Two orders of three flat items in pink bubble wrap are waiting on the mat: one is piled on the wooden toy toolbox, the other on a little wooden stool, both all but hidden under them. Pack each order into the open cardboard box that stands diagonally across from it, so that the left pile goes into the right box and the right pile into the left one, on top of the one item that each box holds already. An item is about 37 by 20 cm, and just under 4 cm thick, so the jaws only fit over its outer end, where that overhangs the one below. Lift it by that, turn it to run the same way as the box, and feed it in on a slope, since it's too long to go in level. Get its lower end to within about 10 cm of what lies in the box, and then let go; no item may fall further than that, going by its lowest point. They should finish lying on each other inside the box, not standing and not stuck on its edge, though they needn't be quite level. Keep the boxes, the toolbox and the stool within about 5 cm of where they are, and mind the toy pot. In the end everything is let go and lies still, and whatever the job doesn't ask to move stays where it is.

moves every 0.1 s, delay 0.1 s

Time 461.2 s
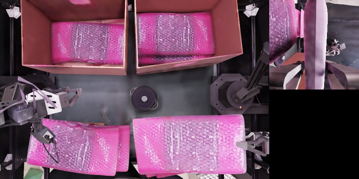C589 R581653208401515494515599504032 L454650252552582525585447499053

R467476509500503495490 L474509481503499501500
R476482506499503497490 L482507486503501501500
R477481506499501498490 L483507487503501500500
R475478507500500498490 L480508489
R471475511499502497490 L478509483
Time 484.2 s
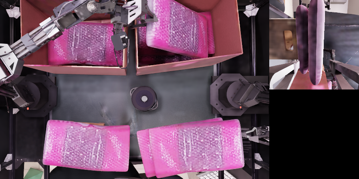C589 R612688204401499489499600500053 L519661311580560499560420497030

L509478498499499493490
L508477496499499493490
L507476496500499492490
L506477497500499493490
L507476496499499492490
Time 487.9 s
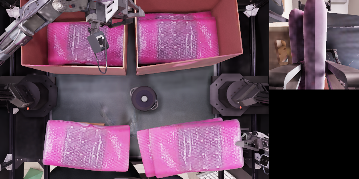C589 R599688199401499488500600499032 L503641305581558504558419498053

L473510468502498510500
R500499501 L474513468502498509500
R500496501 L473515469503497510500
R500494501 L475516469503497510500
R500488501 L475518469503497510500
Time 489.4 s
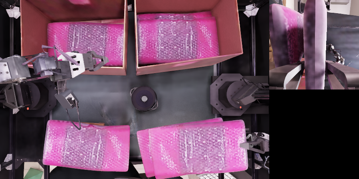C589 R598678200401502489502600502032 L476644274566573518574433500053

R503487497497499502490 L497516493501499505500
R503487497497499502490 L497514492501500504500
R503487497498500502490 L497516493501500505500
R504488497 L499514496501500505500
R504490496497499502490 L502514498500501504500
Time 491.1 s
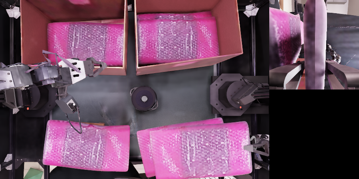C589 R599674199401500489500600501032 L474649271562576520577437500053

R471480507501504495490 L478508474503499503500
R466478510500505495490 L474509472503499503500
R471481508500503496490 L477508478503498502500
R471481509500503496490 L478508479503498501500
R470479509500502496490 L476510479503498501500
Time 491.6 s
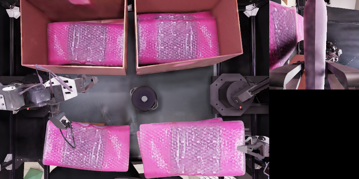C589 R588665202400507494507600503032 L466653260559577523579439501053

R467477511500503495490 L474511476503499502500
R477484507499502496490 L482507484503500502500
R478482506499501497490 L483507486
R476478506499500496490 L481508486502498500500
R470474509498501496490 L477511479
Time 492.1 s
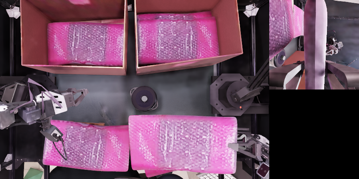C589 R575656207401515499515599506032 L456657250557578526580440502053

R478481507497502497490 L483507484
R479480507497501498490 L484508488503500500500
R477476507498499497490 L482509488503499500500
R472472511498500497490 L479511483503500500500
R479478508 L485507487503501500500
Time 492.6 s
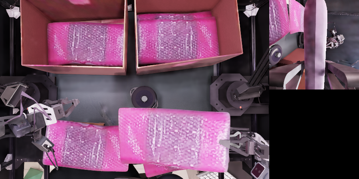C589 R566649212402521502521598505032 L448660242558577527580440501053

R480478508498500499490 L485507489503500499500
R478474510 L483509488503499498500
R475472513498499499490 L480510484503500498500
R474471516497500499490 L478510482503501498500
R475471516497500499490 L477511483503501497500
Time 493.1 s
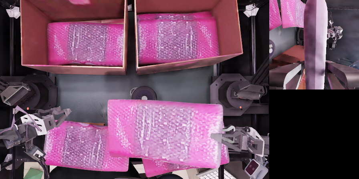C589 R556640219403525505525597504032 L440665234559576528579438500053

R479473513 L480509486503501497500
R480473515498500500490 L479510485503502496500
R479471516 L477511485503501495500
R482475512497499501490 L480510487503502496500
R482474516497500502490 L479510485503503495500
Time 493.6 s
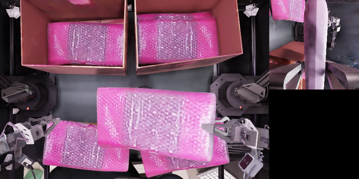C589 R546631229404528508528596503032 L429670225564572527576435497053

R481472516497499502490 L477512485503502493500
R483475513497500502490 L480510486503502494500
R482476517497501503490 L478510486503503493500
R481475516497500503490 L475512486502502492500
R483477515497500503490 L477511486503504492500
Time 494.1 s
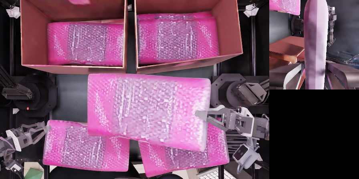C589 R540624237405529511529596503032 L420675219569568525570429496053

R482477520497501503490 L476512487503505491500
R480476522497501503490 L475513486501504489500
R482477519496501504490 L477512487501504489500
R482477524495502504490 L477514487501505488500
R480478524496501504490 L477516487500505485500
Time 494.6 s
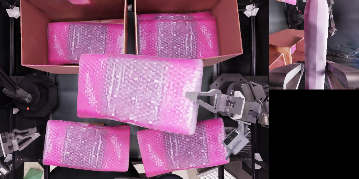C589 R533619249406530516531595501032 L408681212579558520561421491053

R482479522496502505490 L480514488499505486500
R482479525496502505490 L484514488499506486500
R480480526497501505490 L488516488498506485500
R481480527496502505490 L491515489498506486500
R481481530496502505490 L494514489497506486500
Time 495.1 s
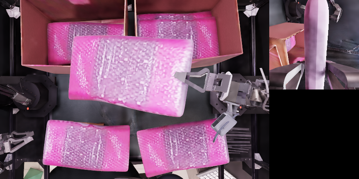C589 R526617262408533520534594499032 L400689206590542512544411489053

R479482529496501505490 L497513489496506486500
R478483533496501506490 L499513489497506485500
R477486534496501506490 L501512490497506486500
R476488533496500506490 L503511490496506486500
R475490532496500505490 L504511491496506486500
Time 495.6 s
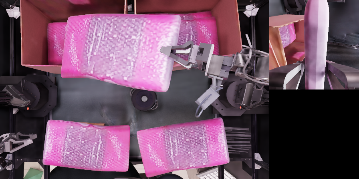C589 R517618277410537522537593497032 L398697201597525503525404491053

R483486523496500506490 L504506493497505490500
R482491521496499505490 L504504494497504491500
R479496522497498504490 L505504494497504491500
R475501526496498502490 L506505494497504490500
R483494520497499504490 L505502496498504492500
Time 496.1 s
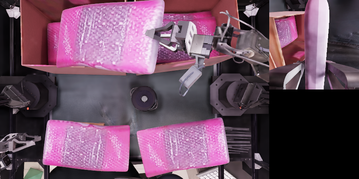C589 R508624290411542519542591496032 L399702198599510495510401496053

R482497517496498503490 L505501497498503493500
R479499516497497503490 L505501497498503494500
R474506518496497502490 L505501497498503493500
R481499516497499503490 L505499498498502495500
R480499513497499504490 L504498500499501497500
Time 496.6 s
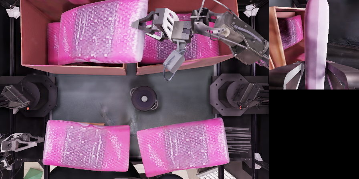C589 R501632297414549513548587495032 L400704196600504491503400498053

R477501511497498504490 L503497501
R473507512497497502490 L503496501
R480500510497498503490 L503496501
R479499509498499504490 L503495501
R475500507499499505490 L502496502
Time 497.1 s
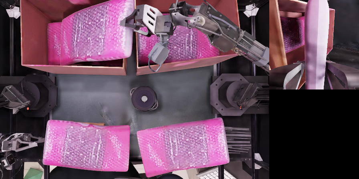C589 R492644302417555508555583496032 L400704196599502490502400498053

R471506507499499504490 L502497501
R478497504499500505490 L501498500
R478493501499499506490
R478490499500499507490
R477492497500499506490
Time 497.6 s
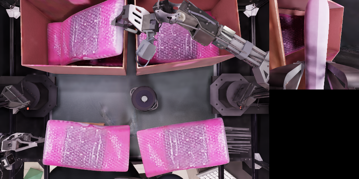C589 R485653305419559506559581497032 L401703196599501490501400498053

R480489497500500507490
R484484496500500507490
R486484496499500507490
R487485497499500507490
R487486496499500507490
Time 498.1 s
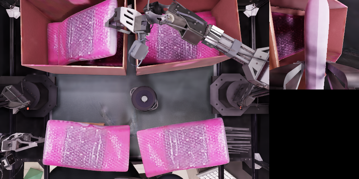C589 R479657306420559505559581498032 L401703196600501490501400498053

R488487496499500506490
R488487496499500506490
R489487494499500506490
R490488495499501506490
R492486494499500505490
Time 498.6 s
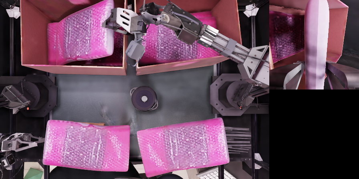C589 R476659306419559505559581499032 L401703196600501490501400498053

R494485496499501505490
R495485496498501505490
R495484496498501506490
R496484497498501506490
R495484496498501506490
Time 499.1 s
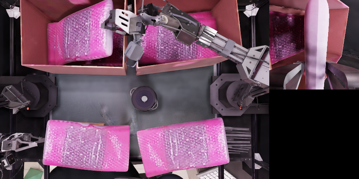C589 R476659306419559504559581499032 L401703196600501490501400498053

R496485497499501505490
R497486498499501504490
R498488498500500503490
R500490500
R500492499
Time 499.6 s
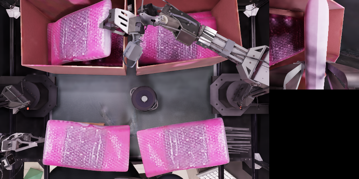C589 R475657305418557504556582497032 L401703196600501490501400498053

R501494499
R501494500
R501494500
R501495500
R501496500
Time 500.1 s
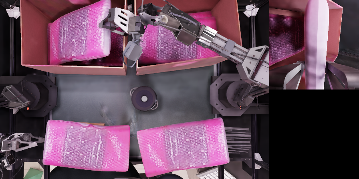C589 R474656305417556504556583498032 L401703196600501490501400498053

R501496499
R501499500
hold
hold
hold
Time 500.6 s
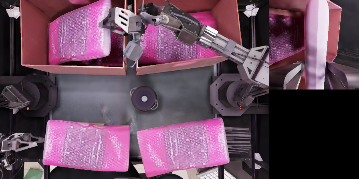C589 R475655305417555504555583498032 L401703196600501490501400498053

hold
R500502500500500500523 L510500499
R500502501500500500523 L520501498
R500502500500500500519 L527501498499500499500
R500505500 L528501498
R500507501 L523501498
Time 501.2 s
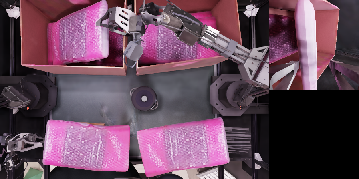C589 R475654305416554504554584498053 L407703196600501490501400499053

R500507501 L519501498
R508499501 L512501498
R517489500 L508500499
R526480499500501498500 L504500500500501500460
R533478500500502497500 L502500501500500500460
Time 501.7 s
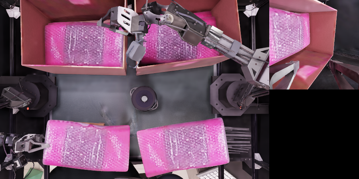C589 R477650304416554504554584499053 L414703195600500490500400499047

R529484500499502497500 L501502500500500500460
R530492493500503495500 L501505501501500501470
R533499485501503492500 L501505501501500501471
R535501478501503491500 L501504501501500501471
R523505482500502493500 L501505501
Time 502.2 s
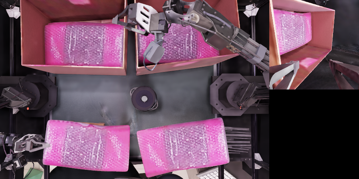C589 R491640301418557508557582499053 L414702195599499490499400499030

R521510479501502492500 L501505501
R525514478501503491500 L501505501
R529513472502503490500 L501504501
R521513479501502492500 L501504501
R520516479501502492500 L501502501
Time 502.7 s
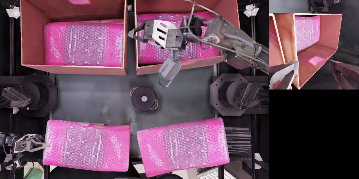C589 R503638289424564513564577500053 L414702195599499490499400499030

R523520478501504491500 L501499501
R527520471502503491500 L501497501
R518517479502502493500 L501497501
R518519482502502492500 L501492501
R519521483502503492500 L501487501
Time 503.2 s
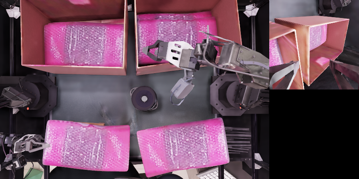C589 R513640280428568518569573499053 L414701195599500490500400499030

R518521481502502492500 L501485501
R511518486501501493500 L501487501
R509518490501502494500 L501485501
R509518493501502494500 L501483501
R508517491501501494500 L500481501
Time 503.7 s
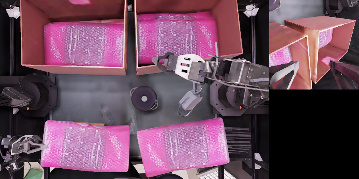C589 R520642273432570521572570499053 L414697195599502490502400499030

R506518493501501494500 L500483500
R503517495500501495500 L500487500
R500516498500501495500 L500488499
R499515501500501495500 L500488499
R497516501500501495500 L500487499
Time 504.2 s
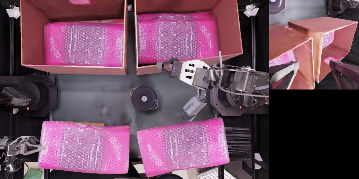C589 R523643270433571522573569499053 L414692195599502490502400499030

R497515501500501496500 L500488499
R497514501500500496500 L500491499
R496514501500500496500 L500493499
R497513500500500496500 L500495499
R497509501 L500496499
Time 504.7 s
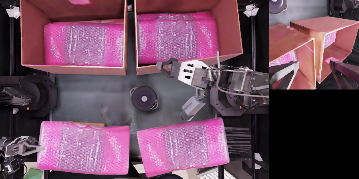C589 R523645271435573523574567498053 L414689195599502490502400499030

R499505500 L500496498
R500503500 L500496498
L500497498
hold
hold
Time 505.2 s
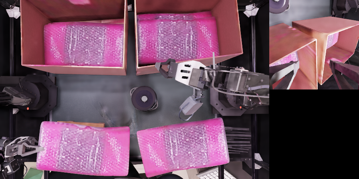C589 R522646271436574523576566499053 L414689195599500490500400498030

hold
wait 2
R507503492501501500500 L501489500
R516506484501502499500 L501477502501499499490
R523506475502501498500 L504465503500498499490
R527507472503501498500 L505460503500498499490
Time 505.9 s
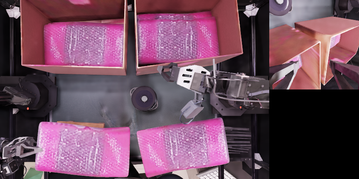C589 R525648267438575524576564497053 L415684196600499490499400495030

R524506477503501498500 L506465503
R525507478503501499500 L509466504498499501490
R527509478503501499500 L513465504498499502490
R529510474503501499500 L517461505498499502490
R519506483503500499500 L512473502
